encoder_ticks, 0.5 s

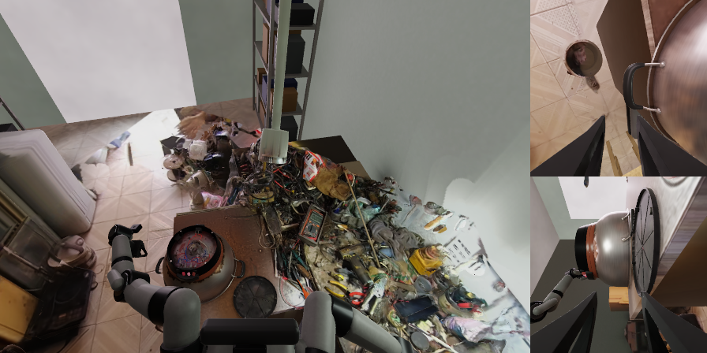R joints 6 72 -81 -108 113 -30 -62, 170 -99 52, 77 64 -2, -1 -1 -100, 44. L joints -36 43 -8 -46 -4 53 -71, 447 509 102, 15 -29 -94, -9 -95 28, 30. Camera -128 -4 1200, 70 -4 -71, -2 -100 3
2115,2866,1129,814,3332,1711,1342,44,1644,2538,1954,1530,2007,2651,1239,30

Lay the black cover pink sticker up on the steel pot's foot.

2161,2841,1148,849,3355,1685,1295,45,1644,2538,1954,1530,2007,2651,1239,30
